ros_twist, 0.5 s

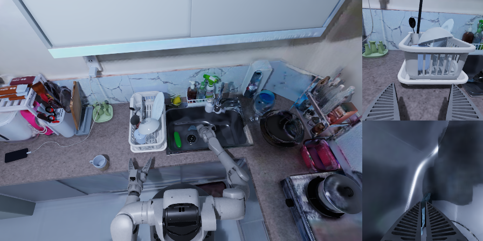R 699 -174 44, 63 11 -77, -71 -31 -63, 7. L 345 248 292, 94 -2 -34, -2 -100 2, 119. Camera -91 -2 1462, 52 -2 -85, -4 -100 -1

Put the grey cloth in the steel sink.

right_twist: {linear: {x: 0.000, y: -0.003, z: -0.002}, angular: {x: 0.01, y: 0.00, z: -0.01}}
right_gripper: {position: 0.036}
left_twist: {linear: {x: -0.038, y: 0.123, z: -0.010}, angular: {x: 0.02, y: -0.07, z: 0.25}}
left_gripper: {position: 0.118}
